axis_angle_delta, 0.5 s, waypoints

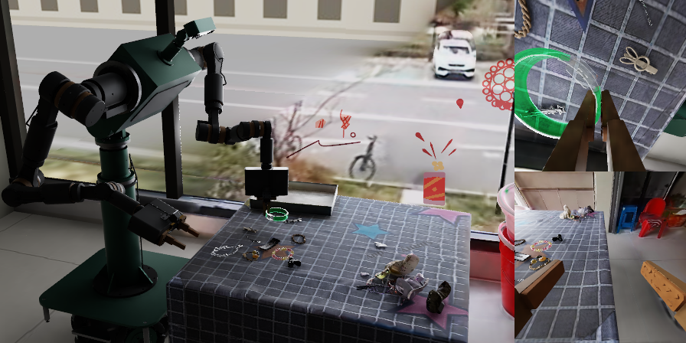R 350 -433 129, 93 -1 -37, -1 -100 1, 72. L 435 -33 55, 6 -15 -99, -94 -34 0, 4. Camera 1005 -1675 832, -32 88 -34, 94 34 0

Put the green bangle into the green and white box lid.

right position: -0.1 -0.2 -0.1
left position: 0.3 0.6 1.5; rotation: -0.60 -0.77 -0.22 0.4; gripper: 0.1
